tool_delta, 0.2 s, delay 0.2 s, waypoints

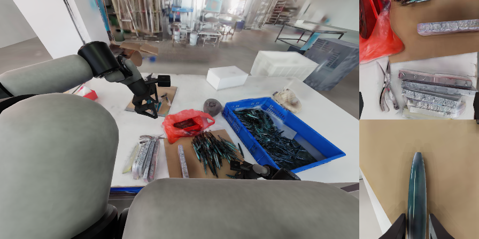R 331 659 216, -32 95 7, 26 1 97, 19. L -85 319 365, 42 91 4, 9 0 -100, 89. Base. Camera 676, 3 72 69, 100 -4 0

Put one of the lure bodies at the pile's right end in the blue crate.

R499502498499500501486 L499500501499500500500 B500500500
